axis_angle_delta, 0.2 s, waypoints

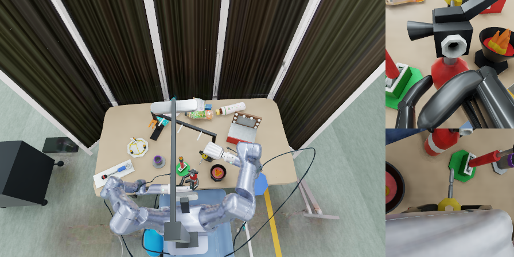R 350 -124 141, -2 47 -88, 45 79 42, 32, tips -11 91 131, -25 113 151, -27 73 96, -43 81 86, -57 79 69. L 237 -45 91, 68 -50 -54, -56 -83 5, 44, tips 22 82 129, 44 117 146, 37 72 85, 53 78 76, 67 77 62. Camera -114 -38 1331, 48 -2 -88, -6 -100 -1

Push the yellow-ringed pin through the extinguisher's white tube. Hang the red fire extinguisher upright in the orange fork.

right position: 0.0 -0.1 -0.1; rotation: 0.25 -0.88 0.41 0.2; gripper: 0.0; thumb: 0.0 0.0 0.0; index: 0.0 0.0 0.0
left position: 0.7 -1.3 -0.2; rotation: 0.08 -0.82 -0.57 3.3; gripper: 0.0; thumb: 0.0 0.0 0.0; index: 0.0 -0.1 0.0
